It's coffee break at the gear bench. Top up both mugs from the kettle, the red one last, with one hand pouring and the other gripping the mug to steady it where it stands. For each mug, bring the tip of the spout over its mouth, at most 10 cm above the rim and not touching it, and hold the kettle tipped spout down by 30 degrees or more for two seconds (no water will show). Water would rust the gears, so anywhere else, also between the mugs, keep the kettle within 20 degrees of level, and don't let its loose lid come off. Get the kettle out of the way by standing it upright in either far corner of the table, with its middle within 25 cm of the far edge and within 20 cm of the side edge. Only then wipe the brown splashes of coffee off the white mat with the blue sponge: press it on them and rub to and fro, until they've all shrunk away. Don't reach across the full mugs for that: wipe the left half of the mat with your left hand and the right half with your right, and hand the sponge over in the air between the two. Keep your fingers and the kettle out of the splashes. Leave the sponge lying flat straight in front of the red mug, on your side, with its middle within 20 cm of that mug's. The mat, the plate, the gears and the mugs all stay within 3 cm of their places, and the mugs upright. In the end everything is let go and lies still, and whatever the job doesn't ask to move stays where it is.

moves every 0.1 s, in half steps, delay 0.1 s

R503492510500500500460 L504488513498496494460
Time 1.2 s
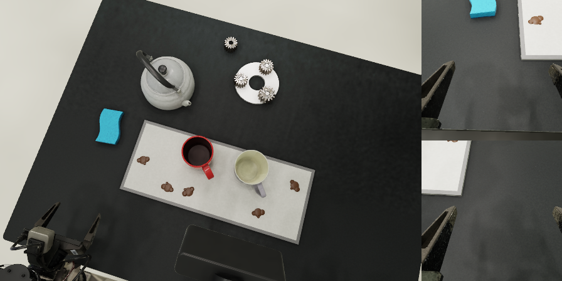C578 R580675194517550585597505478101 L422671243523546586596506471101

R506484521500500500460 L511476528497494489460
R510476533500500500460 L518468547495492483460
R510474539500500500477 L522464558492490480472
R510478539500500500489 L522468558490492482485
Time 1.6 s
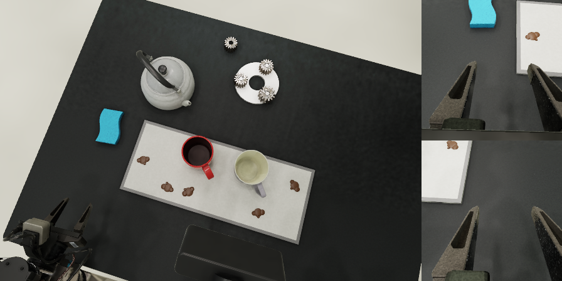C578 R581672198517550585597505478052 L424666249522544587597496477051

R512482540 L524480560491494484495
R511484543 L531488562491494484500
R506492527 L522500539493498492500
R503500510 L509504516
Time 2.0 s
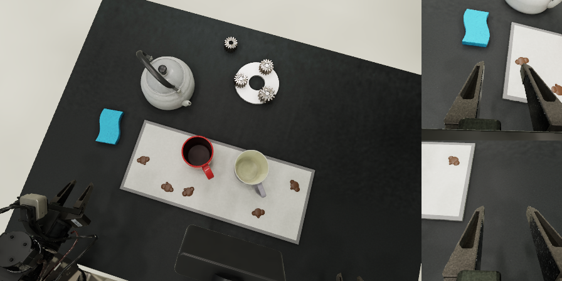C578 R583668206517550585597505478046 L428661260522545587597483484041

R501500502 L501504502
hold
hold
hold
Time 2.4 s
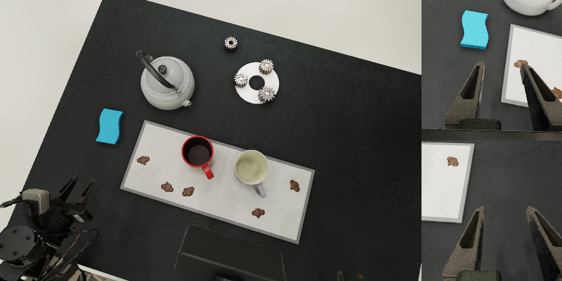C578 R583668206517550585597504478046 L428661261522545586597483484041

hold
R507494529 L508498520496496495500
R513490559 L515494542496492487500
R514494567 L517494549496492487500
R508502554494498502500 L516494560494490487500
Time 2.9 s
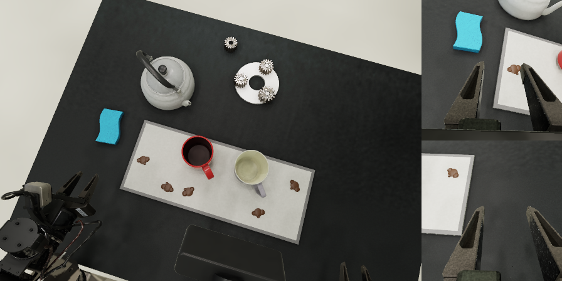C578 R585666213518548586597504477046 L430661266523545586596477487041

R499502544494494502500 L525494568492492480500
R507500536 L523494570492492480500
R504500541498498499500 L520498567492494480500
R499498546498494501500 L525498568493496475500
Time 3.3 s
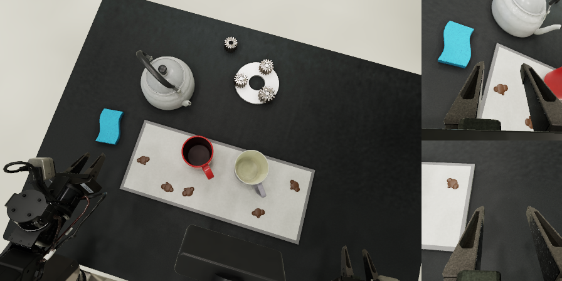C578 R586665221517550585597504478046 L435659277525546585592462493041

R493500552498492501500 L521500571491498471500
R490500555498490499500 L523504570488502468500
R463508551496482499500 L517508570488502468500
R447512545493476498500 L516508566488504468500
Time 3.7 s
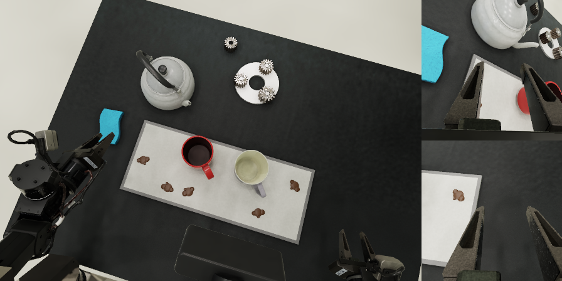C578 R585664231512550586599504484046 L441658290537544582581442495041

R430516530494472500500 L514512561489504470500
R430516517496474499500 L513510557491504469500
R425518508496472499500 L514512554491506469500
R426520504495472497500 L514512552491506471500
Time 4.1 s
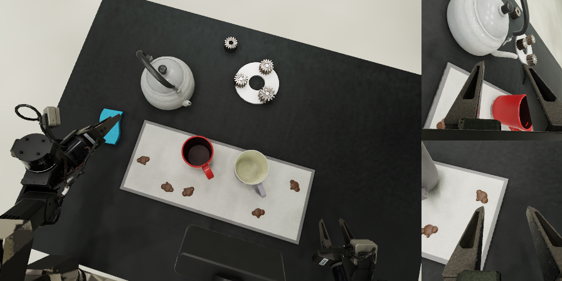C578 R573666237499552585600502500046 L445658300550539577565424496041

R427522499493472498500 L514512552491506471500
R426524497493472498500 L514510552491508469500
R427524501495474497500 L514512554491508469500
R428524505495474497500 L514512554491506471500
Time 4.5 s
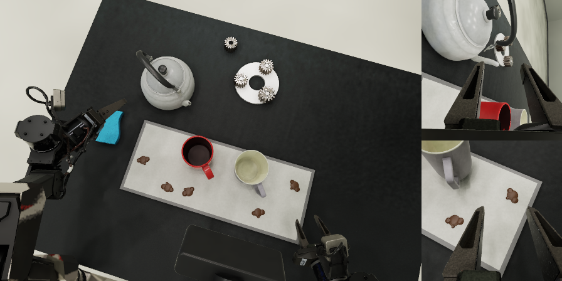C578 R559668237484554583598501518046 L449659309562531572546411498041

R431532508493476496500 L516514552491506469500
R437532513495480497500 L515512550493506471500
R460522512498486499500 L508512533495504483500
R471522513496490499500 L506512527495506485500
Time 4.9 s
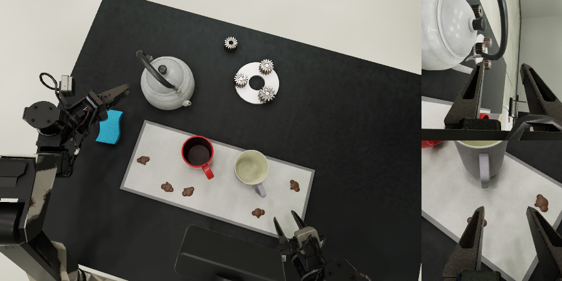C578 R547673239474557578595500532046 L451660318570521568527404502041

R475520520498494499500 L511504528497506482500
R477522521499494498500 L509506531497504484500
R480522516497494497500 L507508525496504487500
R486516510 L505504517497502490500
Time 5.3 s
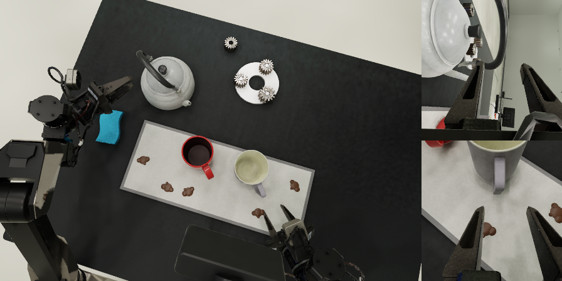C578 R542676242470557576593500536046 L453660323574515565516401504041

R491512511 L506502513500502494500
R493512511 L505500511500502494500
R493512512 L505500511500502492500
R496512514 L507502510498502492500
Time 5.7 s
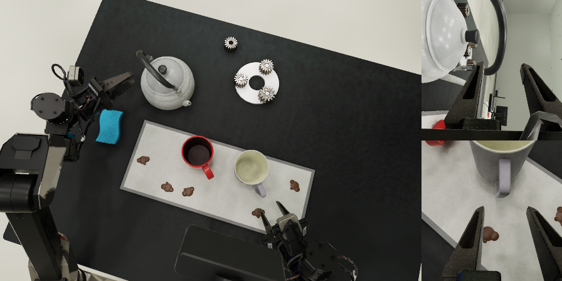C578 R540678244470558576593500537046 L453661326575512565511401505041

R495512512 L507502510498504494500
R497508509 L507500508
R499504504 L504500505
hold
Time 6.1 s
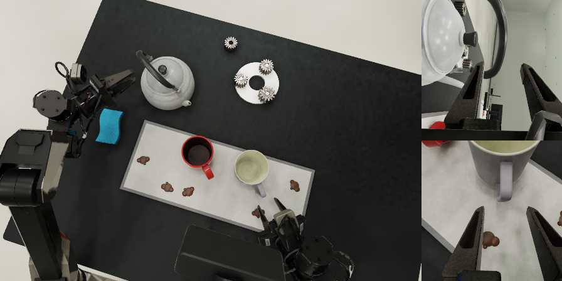C578 R540680246470558575593500537046 L454661328577510564508401506041

hold
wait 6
R495508512 L521502515503500495500
R492516523 L542506529506502492500
R489528533 L560510538507504489500
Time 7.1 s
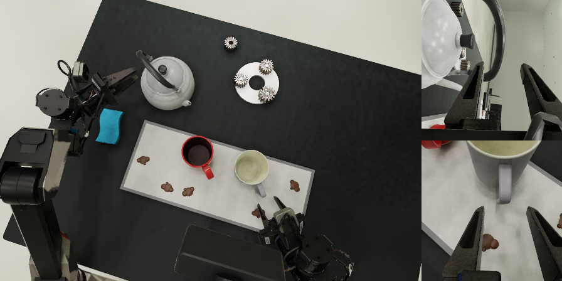C578 R539680248469558576593500537046 L457661329577507563506400504041

R488536537 L561512544507502489500
R490530530 L546510534504502493500
R496520514500500500460 L523510514501502498460
R499506502500500500460 L504506505500500500460
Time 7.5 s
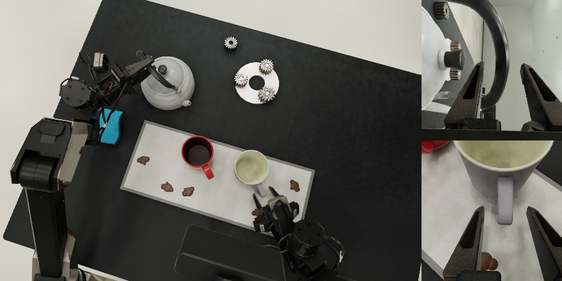C578 R538685254470558576593500537039 L467661336579499561499400500034

R499504498500500500469 L499502502500498500474
R499504496498500499488 L499496502502498499490
R499504496498500499488 L497496503500498500490
R501504496498500499488 L497496503500498500490
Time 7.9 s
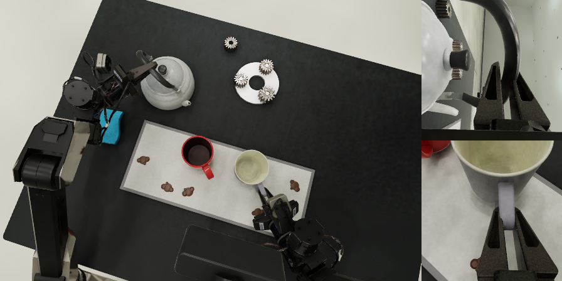C578 R538685255469557577593500537012 L467663336579500561500400501011

R501504496 L499490502
R501504498 L498484501
R501504498 L498466501
R501504498 L498450501
L500430500
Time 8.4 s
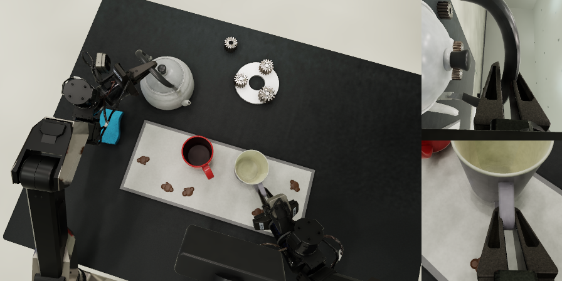C578 R537685255469557576593500537012 L467662336578502562500400504011

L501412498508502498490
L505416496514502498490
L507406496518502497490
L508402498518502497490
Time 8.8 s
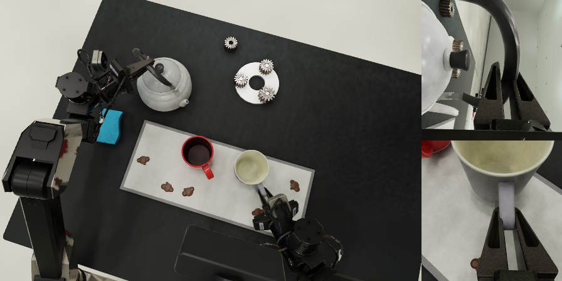C578 R537685255470557576593500537012 L466659337578507562501400510011

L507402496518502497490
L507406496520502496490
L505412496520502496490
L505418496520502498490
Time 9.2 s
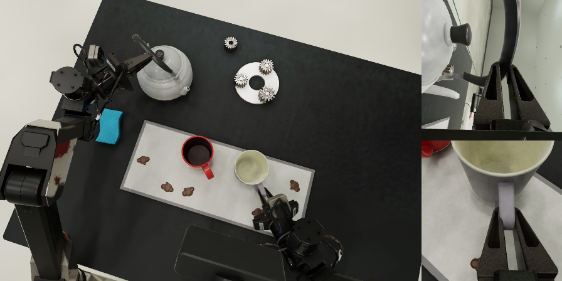C578 R537685255470557576593500537012 L467651337578505562500400507006

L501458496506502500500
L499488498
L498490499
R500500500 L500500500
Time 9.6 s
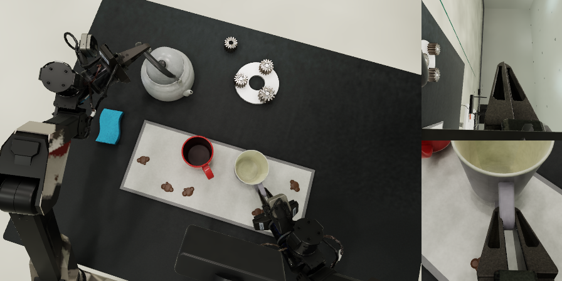C578 R537685255470557576593500537012 L467641337578500562500400500000

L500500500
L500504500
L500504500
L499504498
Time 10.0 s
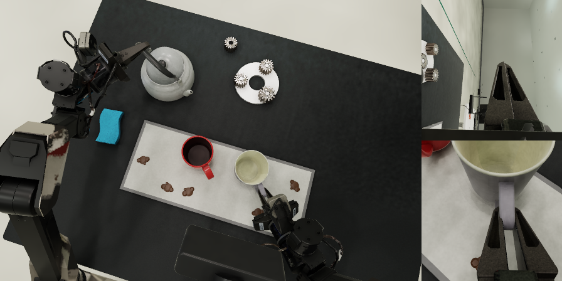C578 R537685255469557576593500537012 L467640337578499562500400499000

L499506498
L498516494496494501540
L497524489497488503540
L496542478493478506540
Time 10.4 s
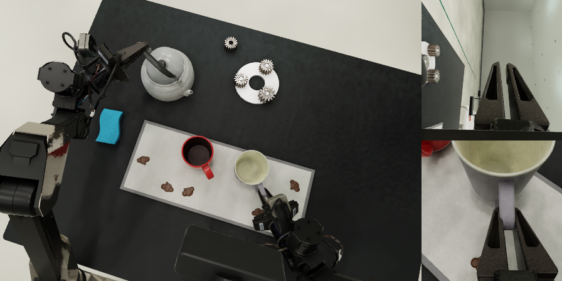C578 R537685255469557576593500537012 L466642337576501565500400501020

L495552470492474507540
L500556471491476505526
L502552479493480504512
L506542484495486504500
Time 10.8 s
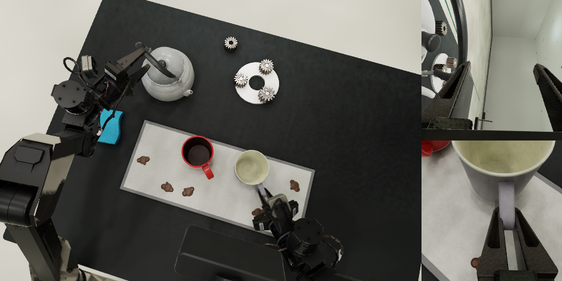C578 R537685255469557576593500537012 L464652334563507578504400506069

L505534488497490503500
L503530491497492503500
L502528493497494503500
L503526495496494501500
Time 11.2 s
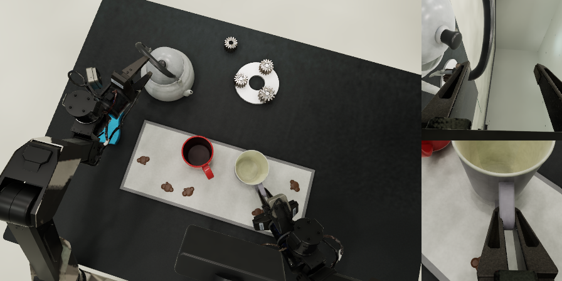C578 R537685255469557576593500537012 L464658332556510582505401509070

L501520496
L503520495499496502500
L501520496499494502500
L505520494498496501500
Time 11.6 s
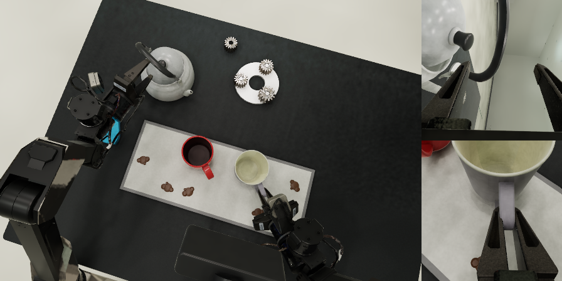C578 R537685255469557576593500537012 L464661332553511584506401510070

L503516497
L503510497
L501504498
hold
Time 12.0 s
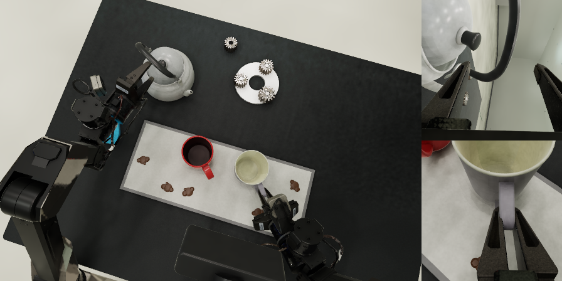C578 R537685255469557576593500537012 L464663331551512585506401511070

hold
hold
L507504508504500499500
L512504517509498495500
L519510528512500492500
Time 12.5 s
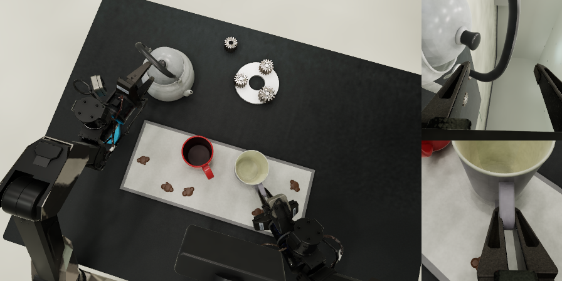C578 R537685255469557576593500537012 L464663332551510585505401509070

L522514533514500492500
L517514528508500493500
L510512520
L505504515
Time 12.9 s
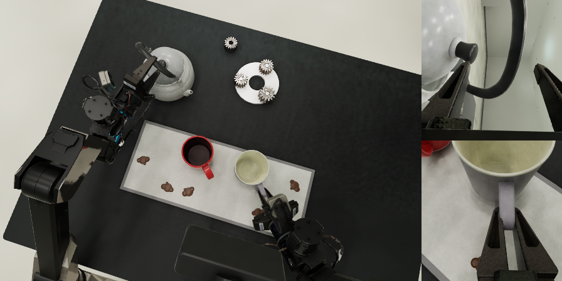C578 R537685255469557576593500537012 L468665337551501586501400501070

L504498513
L504500513
L504502513
L503500511
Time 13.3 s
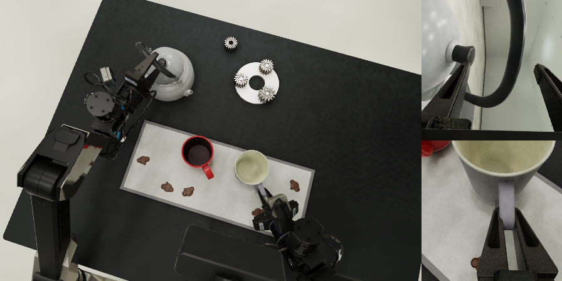C578 R537685255469557576593500537012 L469664339551500586500400500070

L503500511
L500502506
hold
L493502496500504500480
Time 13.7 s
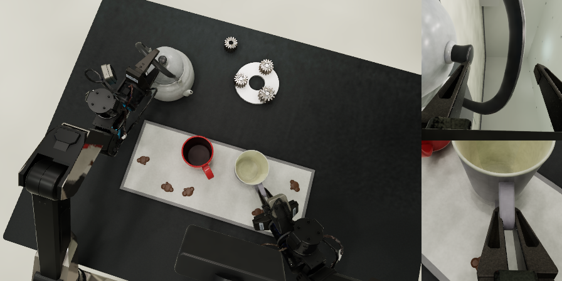C578 R537685255469557576593500537012 L469664341551500586500400500070

L486500489500508500480
L477498492500514500489
L472496498500518500500
L473494502502514499500
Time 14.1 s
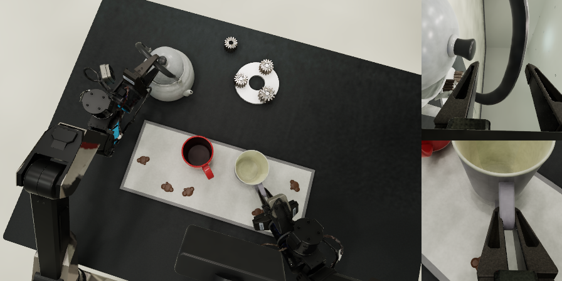C578 R537685255470557576593500537012 L468664339559501581500400501051

L478496504500512500500
L483498505500516500500
L481496506501516502500
L479498506501514502500
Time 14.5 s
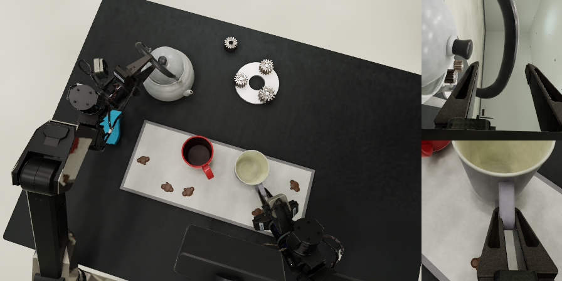C578 R537685255470557576593500537012 L465663339568500573500400501051

L483498505500512500500
L487500506500506500500
L493500504
hold
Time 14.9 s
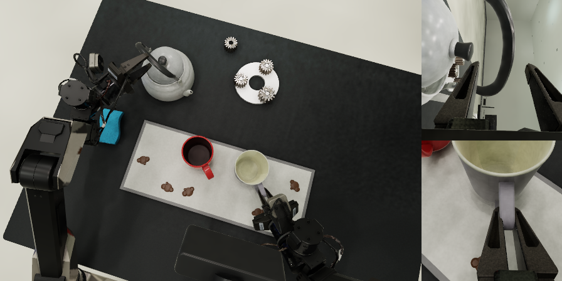C578 R537685255470557576593500537012 L462663339573501568500400501051

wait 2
L493500498506500507500
L489500493512502513500
L486500489521502523500
L485502486527502527500
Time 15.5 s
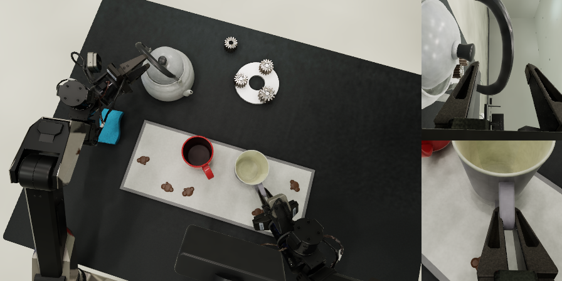C578 R537685255470557576593500537012 L461663339574501568507400494051

L490500488528502529500
L495504491528502529500
L500504494527502527500
L500508494525502528500
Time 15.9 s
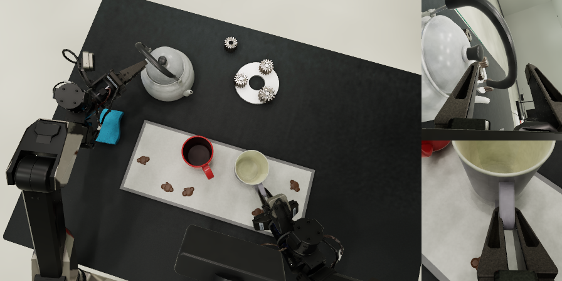C578 R537685255470557576593500537012 L460664337574503567527408474051

L503510495525502528500
L505508494525502528500
L505510496525502528500
L507510496525502528500
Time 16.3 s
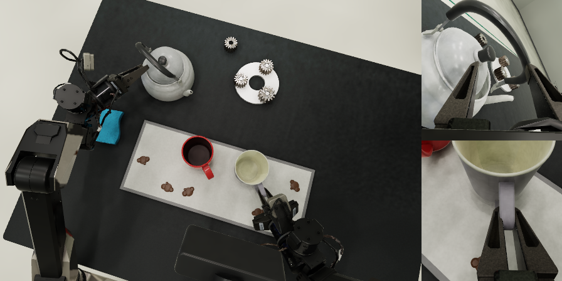C578 R537685255470557576593500537012 L459666336574505567546422456051

L507510494525502528500
L505510494525502528500
L505510494527502527500
L505510496527502527500
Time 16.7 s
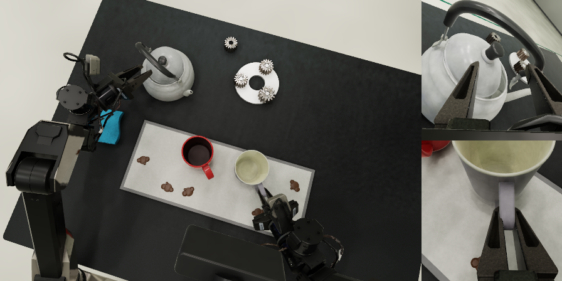C578 R537685255470557576593500537012 L460668336573508567559444442051

L507512496525502528500
L507512496525502528500
L508512498523502529500
L510510499525502528500
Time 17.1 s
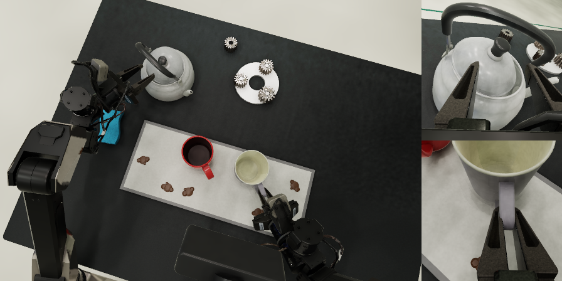C578 R537685255470557576593500537012 L461671336573509568567470432051

L514508504525502528500
L519508509525502528500
L521508515520502523500
L521504515515502514500
